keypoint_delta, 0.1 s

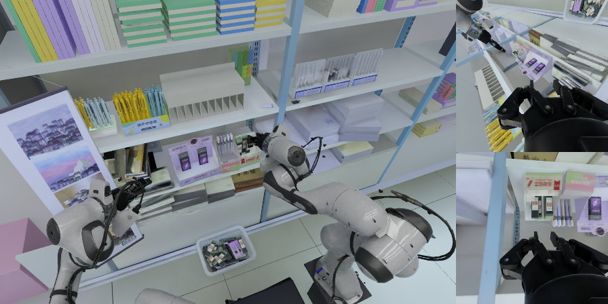R 115 824 929, -34 46 82, -92 -1 -38, 40. L -308 802 631, 44 43 79, -62 78 -8, 56. Camera 1011, 0 70 71, 100 0 0

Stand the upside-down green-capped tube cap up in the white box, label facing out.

R501526524504509497497511492 L500500500497504499503497500
